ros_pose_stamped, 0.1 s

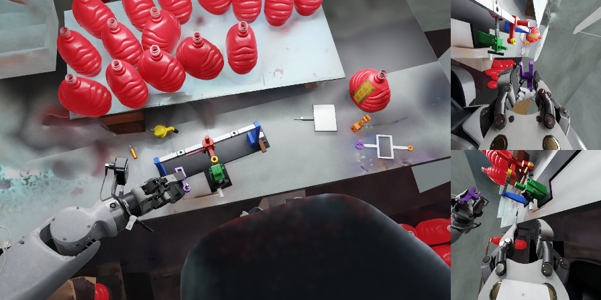R 283 -56 91, 81 53 -25, 6 -50 -87, 35. L 383 88 225, 32 -88 -36, 29 -27 92, 25. Camera 163 35 1042, 31 -8 -95, -26 -97 0
right_pose: {position: {x: 0.2834, y: -0.0563, z: 0.0912}, orientation: {x: -0.763, y: 0.205, z: -0.409, w: 0.458}}
right_gripper: {position: 0.0352}
left_pose: {position: {x: 0.3828, y: 0.0882, z: 0.2254}, orientation: {x: 0.796, y: 0.216, z: 0.047, w: 0.564}}
left_gripper: {position: 0.0248}

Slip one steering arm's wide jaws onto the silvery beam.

right_pose: {position: {x: 0.2836, y: -0.0564, z: 0.0910}, orientation: {x: -0.763, y: 0.205, z: -0.409, w: 0.458}}
right_gripper: {position: 0.0362}
left_pose: {position: {x: 0.3796, y: 0.0829, z: 0.2277}, orientation: {x: 0.794, y: 0.216, z: 0.046, w: 0.566}}
left_gripper: {position: 0.0000}
